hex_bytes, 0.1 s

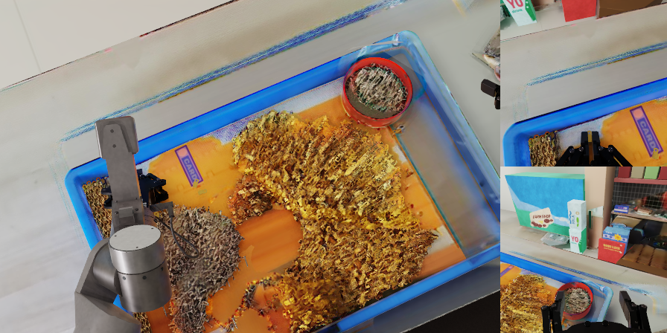R 322 836 438, -74 27 62, 64 2 77, 70. L -166 1027 360, -12 71 69, 99 0 17, 4. Camera 1091, 0 94 34, 100 0 0

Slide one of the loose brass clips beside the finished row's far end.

8008008008008008000007F97B27FF83C8017D6FC2
